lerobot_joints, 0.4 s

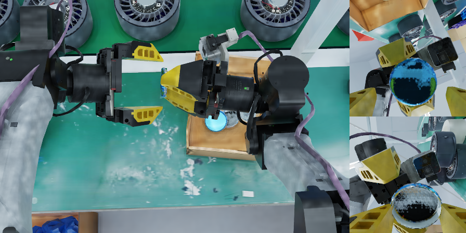R joints 2 87 31 58 -80 91, 288 3 221, 14 99 1, 1 1 -100, 45. L joints 1 85 68 -59 66 -80, 287 24 235, 12 -91 -39, 92 -5 39, 70. Camera 52 0 816, 30 -1 -96, -3 -100 0
{"right_j1.pos": 1.9, "right_j2.pos": 86.6, "right_j3.pos": 30.7, "right_j4.pos": 57.5, "right_j5.pos": -79.9, "right_j6.pos": 91.2, "right_grip.pos": 48, "left_j1.pos": 1.5, "left_j2.pos": 85.3, "left_j3.pos": 68.2, "left_j4.pos": -59.0, "left_j5.pos": 66.2, "left_j6.pos": -80.1, "left_grip.pos": 74}

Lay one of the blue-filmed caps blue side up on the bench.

{"right_j1.pos": 1.3, "right_j2.pos": 85.7, "right_j3.pos": 30.7, "right_j4.pos": 58.5, "right_j5.pos": -80.0, "right_j6.pos": 89.9, "right_grip.pos": 34, "left_j1.pos": 1.5, "left_j2.pos": 85.3, "left_j3.pos": 68.2, "left_j4.pos": -58.8, "left_j5.pos": 66.2, "left_j6.pos": -80.1, "left_grip.pos": 74}
